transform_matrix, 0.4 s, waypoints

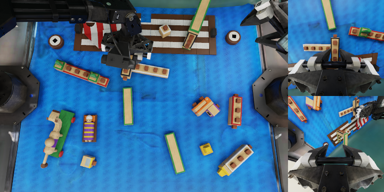R 121 -262 234, 22 38 -90, 43 79 44, 59. L 114 62 45, -25 4 -97, 18 98 0, 31. Camera -138 9 678, 20 0 -98, 1 -100 0
right matrix: -0.876 0.431 0.218 0.121 0.483 0.788 0.382 -0.262 -0.007 0.440 -0.898 0.234; gripper: 0.059
left matrix: -0.951 0.177 -0.254 0.114 0.172 0.984 0.043 0.062 0.258 -0.003 -0.966 0.045; gripper: 0.031

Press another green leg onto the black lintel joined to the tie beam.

right matrix: -0.998 0.065 -0.009 -0.007 0.061 0.976 0.208 -0.202 0.022 0.207 -0.978 0.178
left matrix: -0.951 0.177 -0.254 0.114 0.171 0.984 0.047 0.063 0.258 0.002 -0.966 0.045; gripper: 0.000
